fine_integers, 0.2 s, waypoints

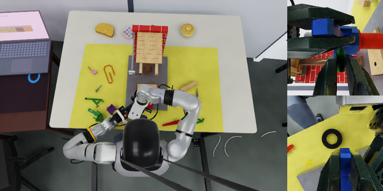R 188 10 124, -30 12 -95, 41 91 -1, 10. L 233 22 119, 60 -80 0, -1 -1 -100, 10. Camera -5 0 1024, 30 -1 -96, 0 -100 1
18840,1047,12431,-5959,-27533,-848,993,23253,2195,11933,-6289,18544,-18578,1026

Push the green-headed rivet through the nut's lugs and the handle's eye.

18847,1041,12433,-5964,-27533,-850,0,22878,1553,11937,-6304,18541,-18515,0
